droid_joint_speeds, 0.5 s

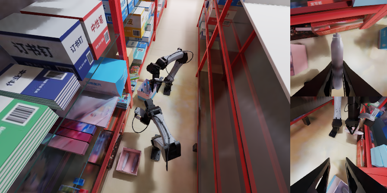R joints 49 62 62 -48 -39 -51, 101 -42 264, -13 81 -57, 92 32 24, 39. L joints -57 54 56 -72 -21 -44, 153 197 184, 47 -7 -88, -15 -99 0, 23. Camera 20 654 1130, 14 -58 -80, -97 -23 0

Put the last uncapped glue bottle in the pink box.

[-0.07, -0.22, -0.02, -0.18, 0.29, 0.39, 0.55, 0.67, 0.11, 0.02, -0.04, 0.10, -0.05, 0.81]
